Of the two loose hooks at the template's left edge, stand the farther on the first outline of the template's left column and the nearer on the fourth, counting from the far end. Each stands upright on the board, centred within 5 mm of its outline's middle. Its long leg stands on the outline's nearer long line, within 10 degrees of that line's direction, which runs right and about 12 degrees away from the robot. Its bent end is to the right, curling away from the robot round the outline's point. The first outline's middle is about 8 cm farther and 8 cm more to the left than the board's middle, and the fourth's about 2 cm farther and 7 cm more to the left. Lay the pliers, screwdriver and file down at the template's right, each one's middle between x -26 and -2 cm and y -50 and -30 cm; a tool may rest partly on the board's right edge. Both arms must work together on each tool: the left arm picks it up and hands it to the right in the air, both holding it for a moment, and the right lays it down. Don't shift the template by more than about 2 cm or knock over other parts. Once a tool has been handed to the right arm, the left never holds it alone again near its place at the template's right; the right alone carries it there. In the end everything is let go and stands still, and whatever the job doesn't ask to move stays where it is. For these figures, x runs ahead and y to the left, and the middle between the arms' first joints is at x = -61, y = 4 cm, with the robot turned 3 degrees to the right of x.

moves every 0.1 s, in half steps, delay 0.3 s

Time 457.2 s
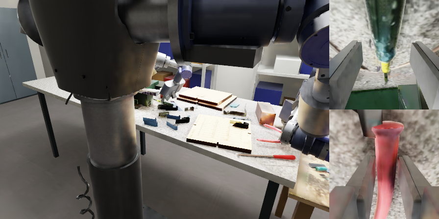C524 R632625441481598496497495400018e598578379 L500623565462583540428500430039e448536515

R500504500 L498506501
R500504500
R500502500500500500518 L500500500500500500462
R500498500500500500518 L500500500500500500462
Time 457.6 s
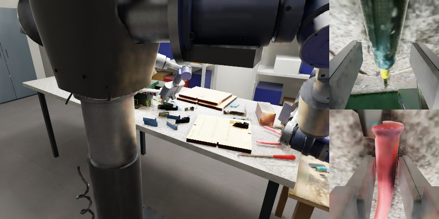C524 R632626440480598495497495400018e598578379 L500625565462583540428500430039e448537515

R500498500500500500510 L500500500500500500477
L500500500500500500477
L500500500500500500477
hold
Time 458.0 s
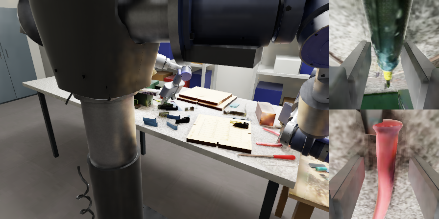C524 R632627441480598495497495400035e598578379 L500625565462583540428500430025e448537515

R500486500 L505490497
R500474500 L509478496
R500472500 L509476496
R501472502 L509474496
R500484500 L505484497
R500484500502500499512 L505484497
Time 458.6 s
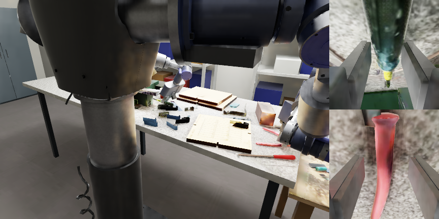C524 R631623440480598495497495400035e598578380 L501622565462583540428500430025e449536515

R500476500500500500512 L508478497
R500474500 L508474497
R500472500 L506472498
R500482500 L504482499
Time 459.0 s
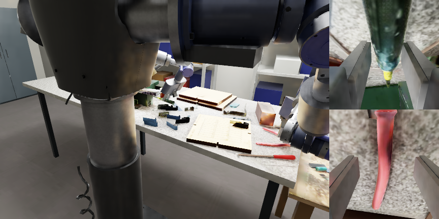C524 R631618441480598496497495400047e599577381 L502618564462583540428500431025e449534515

R501496502 L502496499
hold
hold
hold
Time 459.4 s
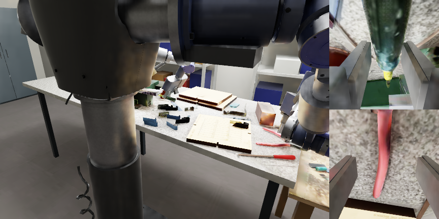C524 R631615441480598496498495400047e600576382 L504614563462583540428500431025e450532516

L510498493499504498490e502498499
L537492473496518498490e506494498
L572486445495534496490e514488493
L597480414494548494490e519482490
L612474383492560496490e523478487
L614470357492568496490e525474483
